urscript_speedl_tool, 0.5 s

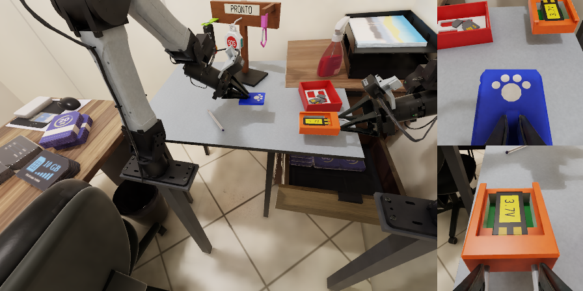R 284 383 398, -88 42 23, 26 2 97, 40. L 33 353 536, 84 51 -19, -25 4 -97, 9. Camera 438, -10 73 68, 99 14 0

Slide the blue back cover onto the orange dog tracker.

speedl(in_tool([0.000, 0.000, 0.000, 0.00, 0.00, 0.00]), a=5) # right
rq_move(255) # right
speedl(in_tool([0.068, 0.096, 0.070, -0.04, 0.06, 0.04]), a=5) # left
rq_move(255) # left
